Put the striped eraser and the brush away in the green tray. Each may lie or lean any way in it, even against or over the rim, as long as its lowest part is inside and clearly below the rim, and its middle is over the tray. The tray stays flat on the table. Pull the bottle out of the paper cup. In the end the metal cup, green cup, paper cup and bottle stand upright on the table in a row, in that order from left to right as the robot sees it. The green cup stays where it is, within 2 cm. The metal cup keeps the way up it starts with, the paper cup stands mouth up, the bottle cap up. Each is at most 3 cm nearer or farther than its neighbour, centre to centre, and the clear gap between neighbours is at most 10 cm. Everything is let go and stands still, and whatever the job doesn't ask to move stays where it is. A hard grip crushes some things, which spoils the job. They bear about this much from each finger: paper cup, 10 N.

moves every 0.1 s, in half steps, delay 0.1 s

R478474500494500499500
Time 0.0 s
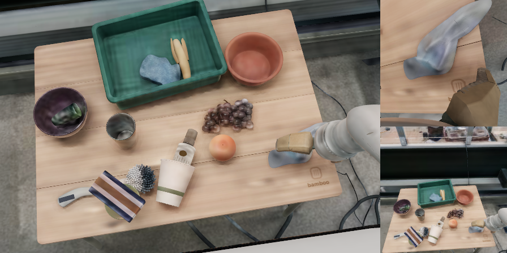C569 R582764334472595511595529487161e608646245

R458448498486502501500
R444430503486500501460
R443430505486500499460
R445430505486500499460
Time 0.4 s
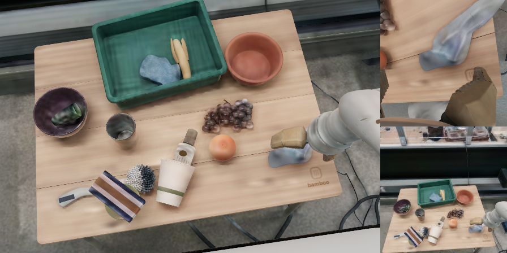C569 R573753332472596501594528482129e605641249

R443430505486500499460
R465458505492500499468
R485484507498498500483
hold
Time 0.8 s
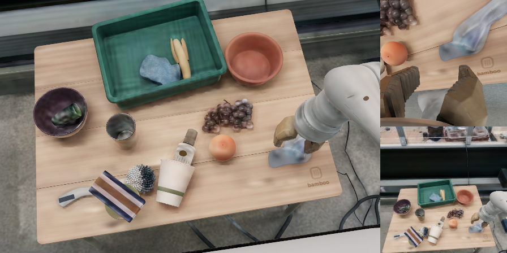C569 R566744333472596496594527480088e601637253

hold
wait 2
R482504502496502502500e497504514
R432514514490502505500e483510553
R367524522479502506500e461518601
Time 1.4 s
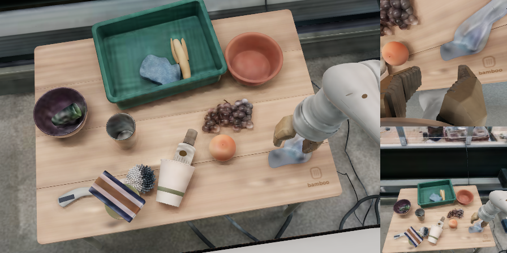C569 R563744334471596494594527479086e599637256

R313530521471502505500e435526641
R282532510465500505500e410530657
R278530494462498501500e391532657
R297526480464498495500e387530638
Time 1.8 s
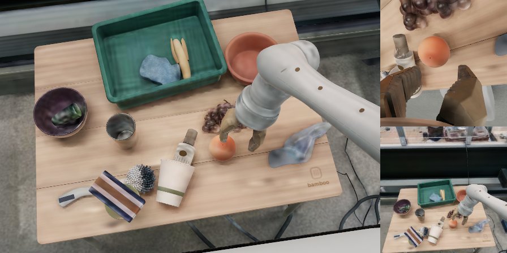C569 R528749336467591475592525469086e587642280

R338520473472496493500e400524605
R397514479484496495500e432514562
R459508490494498497500e470506525
R492502497
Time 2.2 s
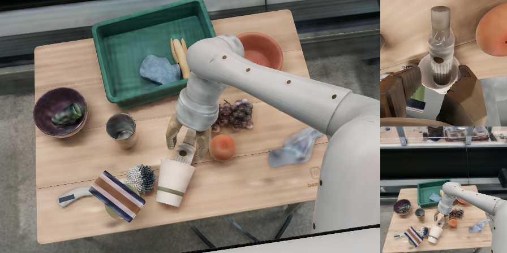C569 R500752332471587460593516467086e570646299

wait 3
R500506500
R498508500
R498510500
R498512500
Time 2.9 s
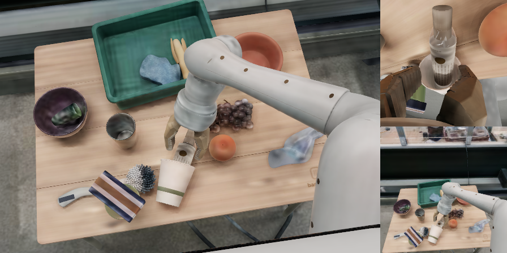C569 R500753332471587460593516466086e570646299

R498512500
R498512500
R498512500
R498512500
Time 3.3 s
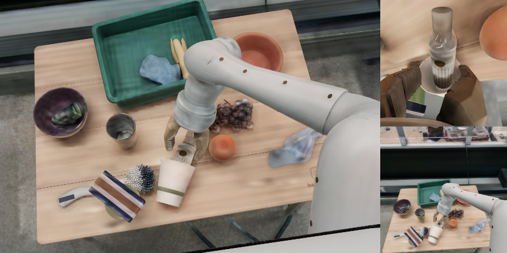C569 R499755332470587460593516466086e569647300

R498512500
R498512500
R498512500
R498512500
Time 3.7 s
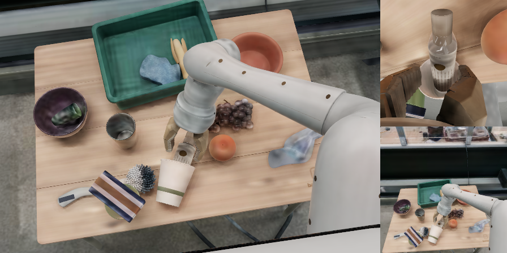C569 R499757332470587460593516466086e569648301

R498512500
R498512500
R498512500
R498512500
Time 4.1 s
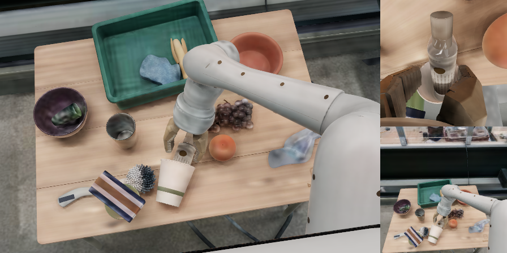C569 R499759332470587460593516466086e569649301

R498512500
R498512500
R498512500
R498512500
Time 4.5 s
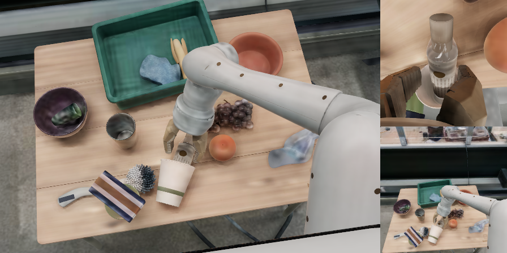C569 R499761332470587460593516466086e569651302

R498512500
R498512502
R498510502
R496510502
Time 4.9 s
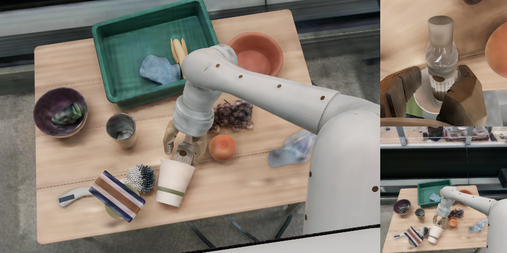C569 R498763332471586459593516466086e568652303

R496510502
R498512502
R498512502
R498512502
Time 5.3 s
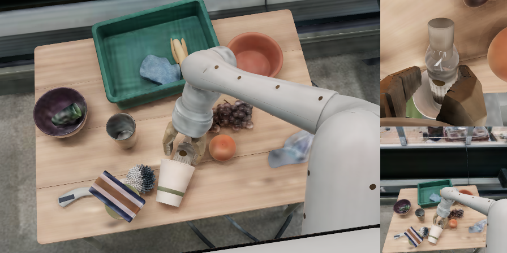C569 R498765332471587459593516466086e568653304

R498510502
R498510502
R498510502
R500512502
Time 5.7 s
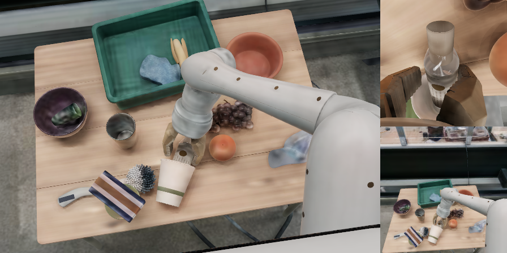C569 R498766332471587459593516466086e568654304

R500512502
R498512502
R498510502
R500510502
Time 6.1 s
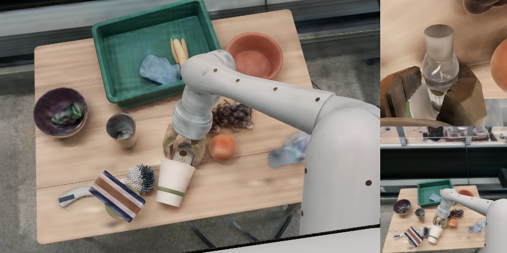C569 R498769332471586459593516466086e568655305

R500510502
R498512502
R498512502
R500512502
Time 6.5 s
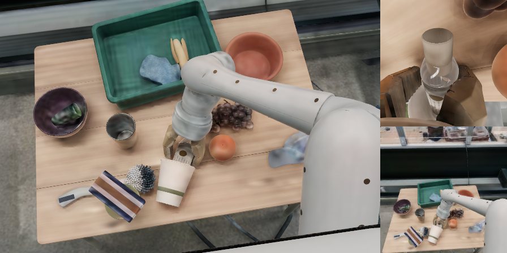C569 R498770332471586459593516466086e568656305

R500510502
R498510502
R498512502
R500514500
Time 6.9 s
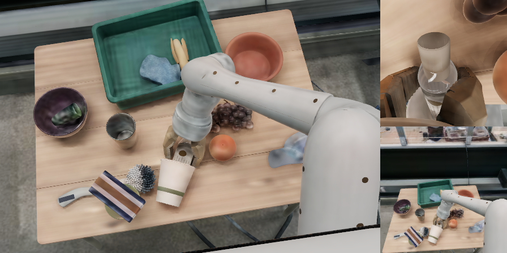C569 R498772332471587459593516466086e567657306

R500500500
hold
R500500500
hold
R500494500
R500490500
R500490500500500500460
R500494500500500500460
R502498498500500500460
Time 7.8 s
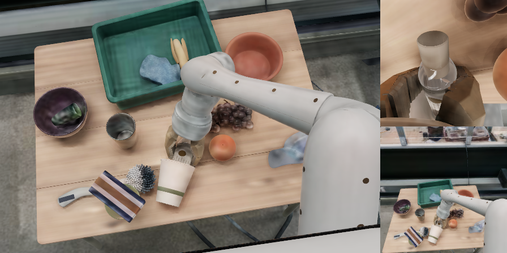C569 R498771332471587460593516467053e567656305

R502498498498500500460
R502498500498500500460
R500498500500500500460
R500500500500500500460
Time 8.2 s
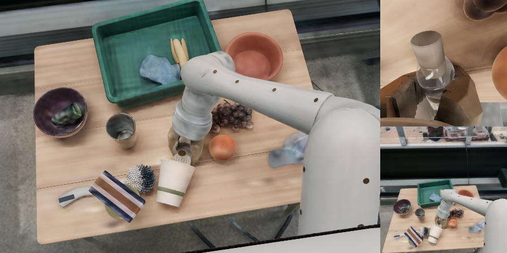C569 R498770332471587459593516467051e567655305

R499488506510498495490
R499476514523496492490
R496466518529492493490
R496466518529492493490
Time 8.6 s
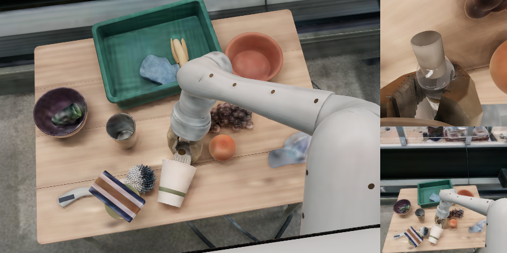C569 R498767334476592470594515471051e567649302

R496466518529492491490
R497464516529492491490
R498466524527494492490
R503468532523498494490
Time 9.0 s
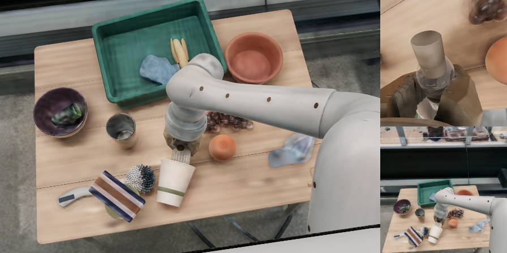C569 R498762338482597486596514477051e566640298

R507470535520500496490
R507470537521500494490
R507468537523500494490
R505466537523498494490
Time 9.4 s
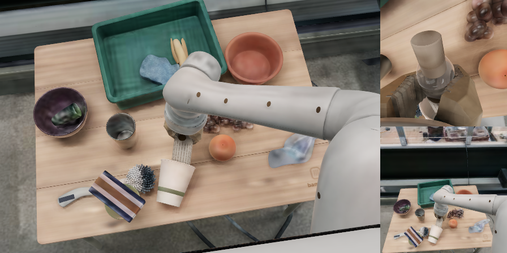C569 R500756346487599503597514480051e565632293

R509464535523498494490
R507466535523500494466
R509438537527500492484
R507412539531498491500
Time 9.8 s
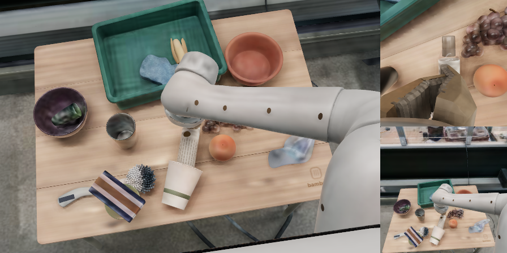C569 R502748353492598519598512482000e564627289

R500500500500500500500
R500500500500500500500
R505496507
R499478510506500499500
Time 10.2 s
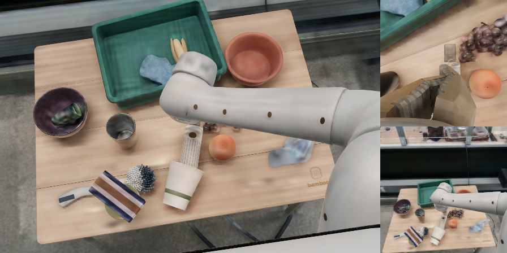C569 R503744354493597523598511482000e564624287

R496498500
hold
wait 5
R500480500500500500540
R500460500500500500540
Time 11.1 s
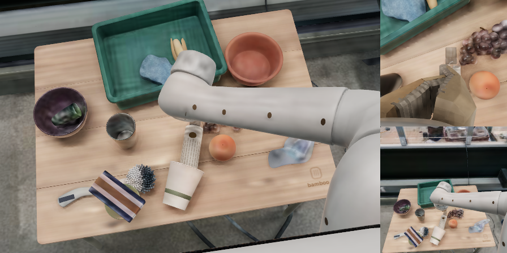C569 R503742355494597524598511482009e563622285

R502466504502500500540
R504486502502500500540
R504498500500500500540
R504500500500500500540
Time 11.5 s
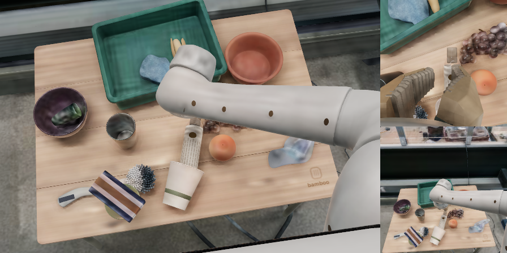C569 R502738355493597525598511483065e563620283

R504500500500500500540
R504500500500500500538
R502500500500500500523
R502500500500500500508
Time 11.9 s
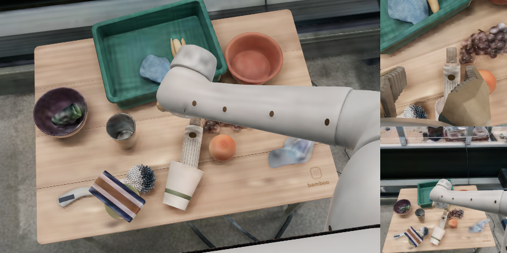C569 R503737355493597525598511483124e564621283

hold
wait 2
R503512486490504501500e505512509
R509538447466510503500e518540524
R511560397439514509500e534578541
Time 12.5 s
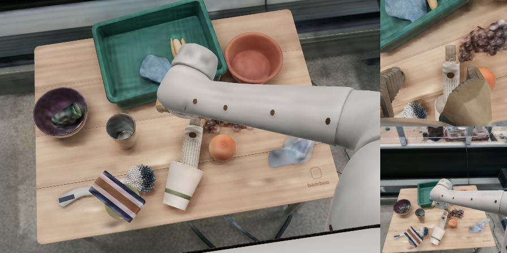C569 R503739352493598519597510480124e565623284

R506558364418512517500e550606547
R499534359413508524500e557620541
R494508385425504527500e554610529
R496496429452502524500e537576513
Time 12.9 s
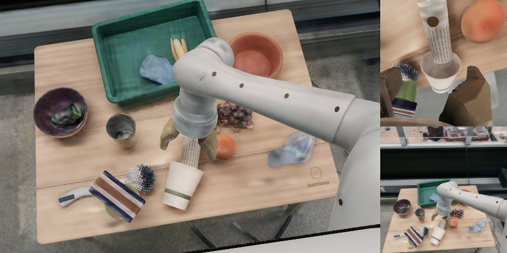C569 R504746326482592466595508470124e573640292

R498498474481500512500e518534504
R500502496
hold
hold
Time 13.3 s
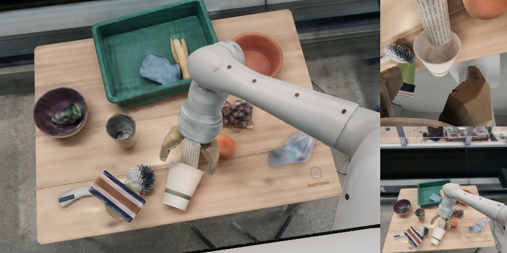C569 R504746320475585453594511468124e577649294

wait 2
R498512500
R496524502
R494530501
R492532499e487500515
R494524499e485492511
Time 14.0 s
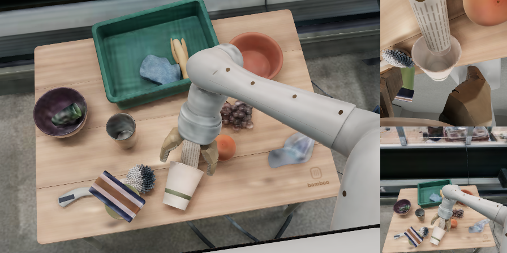C569 R503750320474584453594511468124e577651295

R496522500
R494524501
R494530499
R494532499500500498500
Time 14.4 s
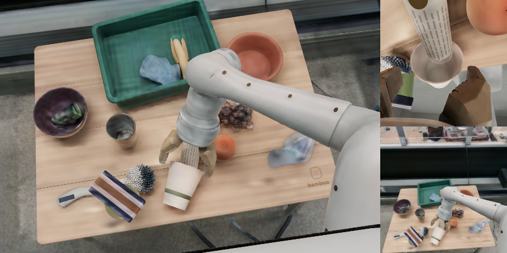C569 R502755321475585453594511468124e575651297

R494526499
R494524497500500500495
R498526498500500500495
R500526498500500500495e491506509
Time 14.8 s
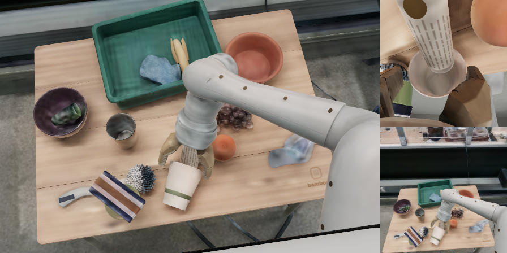C569 R502760321475585453594510468121e574653299

R498516500500500500495e491500507
R498506498500500500495
R496500498500500500495
R498500498500500500495
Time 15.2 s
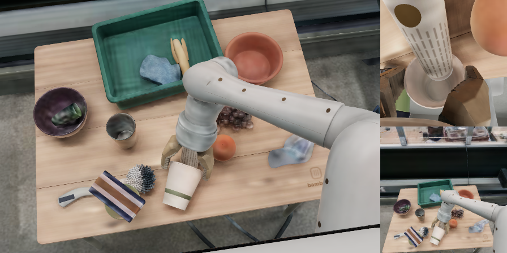C569 R502763321475585453594510468116e574654300

R498500500500500500495
R498500500500500500495
R498500500500500500495
R498500500500500500495
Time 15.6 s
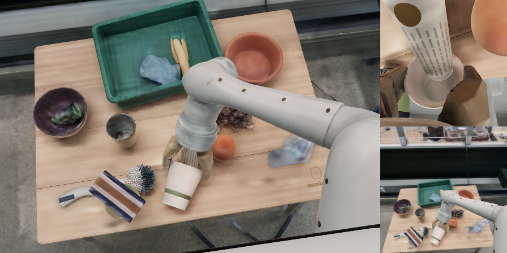C569 R502763320475585453594510468108e574654300

R500500500500500500495
R500500500500500500495
R500500500500500500495
R500500500500500500495
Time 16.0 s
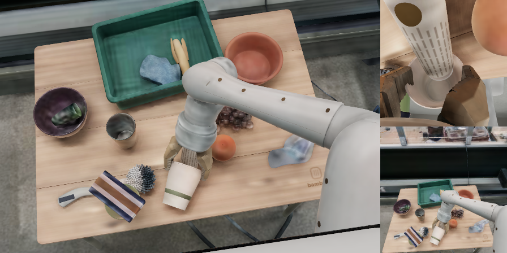C569 R502763320475585453594510468103e573654300

R500500500500500500495
R500500500500500500495
R500500500500500500495
R500500500500500500495
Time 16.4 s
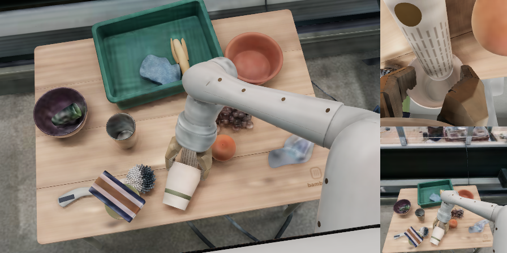C569 R502763320475585453594510468096e573654300

R500500500500500500495
R500500500500500500495
R500500500500500500495
R500500500500500500495
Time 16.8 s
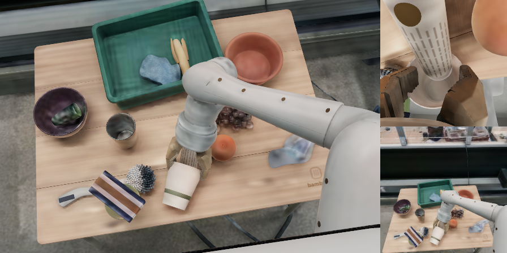C569 R502763320475585453594510468092e573654300

R500500500500500500495
R497500492500500500508
R495500486
R495500484
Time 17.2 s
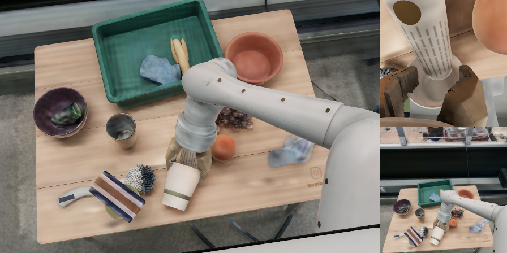C569 R501763319475585453594510468092e573654300

R495500486
R497500486
R497500488
R499500490
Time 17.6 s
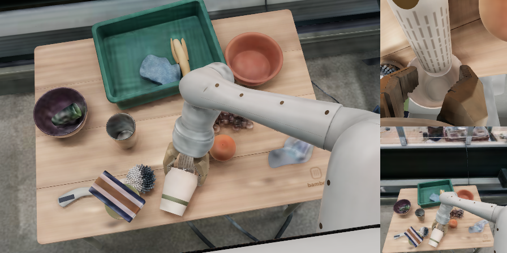C569 R500763317475585453594510468092e574653299

R499500490
R499500492
R499500492
R499500492
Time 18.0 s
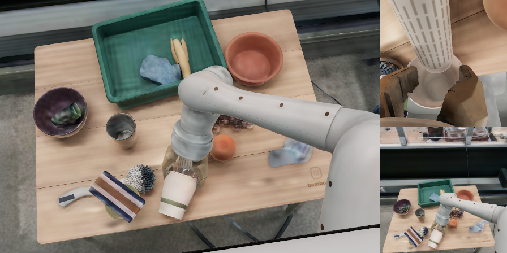C569 R499763314475585453594510468092e574653299

R499500492
R499500492
R499500492
R501500492
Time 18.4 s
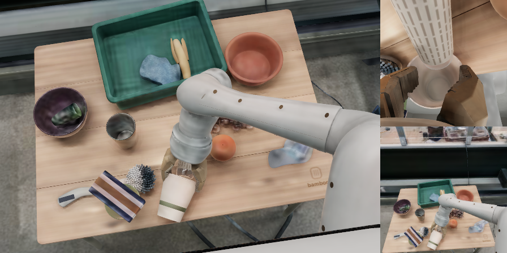C569 R498763313475585453594510468092e574652298

R501500492
R499500492
R499500494
hold
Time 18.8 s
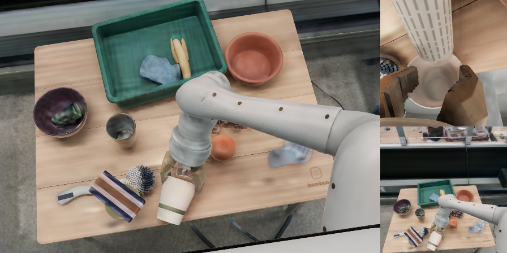C569 R498763311475585453594510468092e574652298

hold
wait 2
R501470494
R497438488
R499446492512490503500
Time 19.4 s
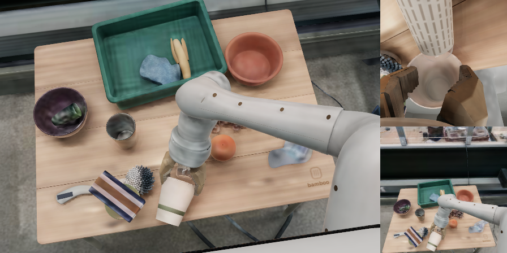C569 R498757310475585453594510468092e575649295

R502472500525480508500
R502484500529478511500
R504482500529478511500
R502482500529478509500
